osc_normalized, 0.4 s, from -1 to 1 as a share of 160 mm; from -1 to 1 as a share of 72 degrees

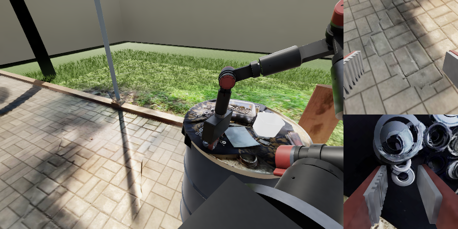R 332 -463 13, 0 0 -100, 12 -99 0, 27. L 548 406 -423, 74 3 -67, 1 -100 -3, 70. Base. Head -40 33. Camera 91 -31 483, 64 -53 -56, -63 -77 1

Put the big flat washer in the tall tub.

[-0.009, -0.010, 0.006, 0.000, -0.003, -0.003, 1.00, 0.000, 0.000, 0.000, 0.000, 0.000, 0.000, -1.00, 0.000, 0.000, 0.000, 0.000, 0.000]
